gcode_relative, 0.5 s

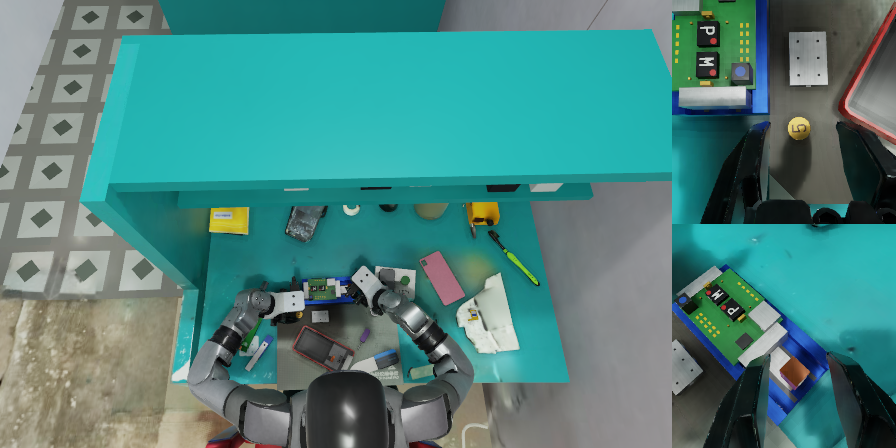R 313 -39 76, 51 54 -67, 73 -68 0, 32. L 251 107 50, 1 -56 -83, -100 0 -1, 37. Camera 9 27 1188, 39 -2 -92, -3 -100 1

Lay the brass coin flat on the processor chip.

T1 G91 G1 X0.0 Y0.0 Z0.0 A0.0 B0.0 C0.0 S32.4
T2 G91 G1 X-0.8 Y-1.4 Z-5.8 A0.0 B0.0 C0.0 S36.3
